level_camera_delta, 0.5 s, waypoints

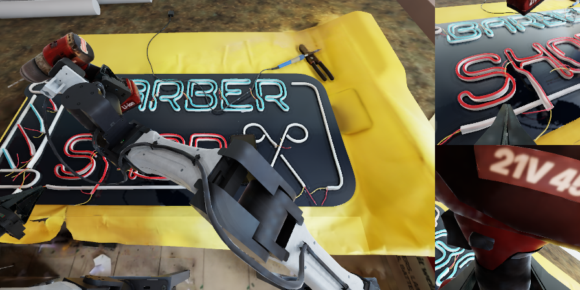R -283 329 381, -38 0 93, 79 -53 32, 39. L -436 464 142, 35 35 87, 93 -2 -36, 0. Camera 558, -1 87 50, 100 1 0

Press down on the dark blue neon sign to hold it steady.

R508540520484502525461 L500500500500500501500
